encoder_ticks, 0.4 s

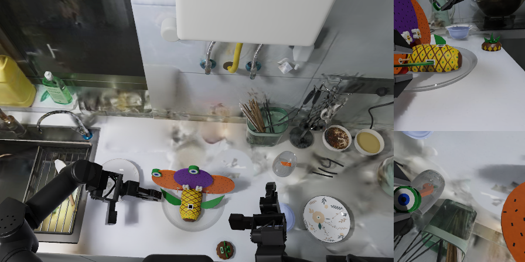R joints -30 -71 81 -141 88 74 64, 396 -296 152, 83 -22 -52, 56 33 76, 35. L joints -57 54 -77 -80 -57 -58 17, 376 113 65, -3 -91 -42, 2 42 -91, 27. Camera 52 -26 1252, 45 0 -89, 5 -100 2
1702,1242,2964,439,3051,2890,2778,35,1399,2664,1171,1133,1401,1389,2244,27

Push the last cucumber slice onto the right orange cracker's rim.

1709,1322,3005,526,3275,2822,2788,0,1399,2664,1171,1133,1401,1389,2244,28
